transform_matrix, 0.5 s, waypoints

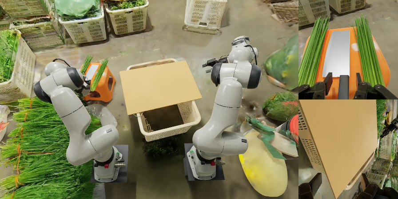R 620 -407 130, 8 82 -57, 6 57 82, 76. L 641 554 -32, 72 -21 -66, -28 -96 0, 48. Camera -197 45 1205, 46 -1 -89, -2 -100 0
right matrix: -0.996 0.058 0.075 0.620 0.095 0.565 0.819 -0.407 0.005 0.823 -0.568 0.130; gripper: 0.076
left matrix: 0.634 -0.275 0.723 0.641 -0.180 -0.961 -0.209 0.554 0.752 0.003 -0.659 -0.032; gripper: 0.048

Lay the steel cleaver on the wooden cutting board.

right matrix: -0.995 0.058 0.075 0.620 0.095 0.565 0.819 -0.407 0.005 0.823 -0.568 0.129
left matrix: 0.632 -0.275 0.724 0.646 -0.183 -0.961 -0.205 0.556 0.753 -0.003 -0.658 -0.058
